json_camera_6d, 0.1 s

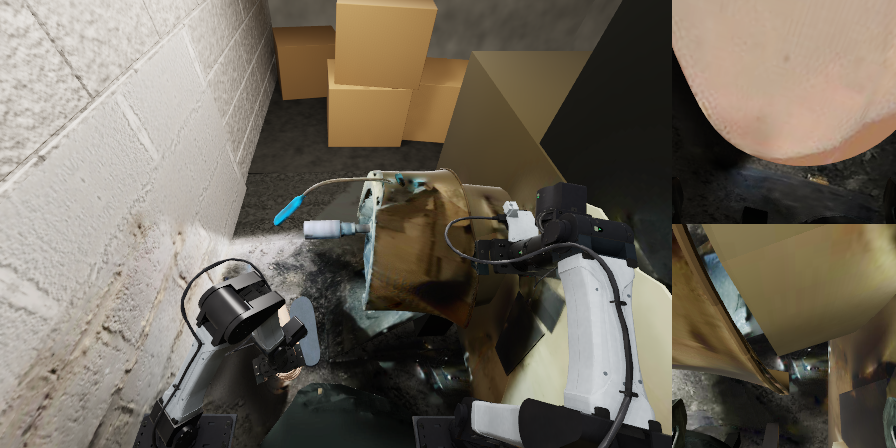R 346 84 635, -1 26 96, 100 5 0, 98. L -169 448 923, -2 64 77, 93 -26 24, 98. Camera 1170, 3 -66 -75
{"right": {"position": [0.346, 0.084, 0.635], "rotation": [0.044, -0.964, 0.262, 0.999, 0.046, 0.003], "gripper": 0.098}, "left": {"position": [-0.169, 0.448, 0.923], "rotation": [-0.357, -0.723, 0.591, 0.934, -0.264, 0.240], "gripper": 0.098}}

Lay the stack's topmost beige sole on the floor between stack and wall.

{"right": {"position": [0.346, 0.084, 0.635], "rotation": [0.044, -0.964, 0.262, 0.999, 0.046, 0.003], "gripper": 0.098}, "left": {"position": [-0.170, 0.458, 0.928], "rotation": [-0.364, -0.705, 0.609, 0.931, -0.250, 0.267], "gripper": 0.098}}
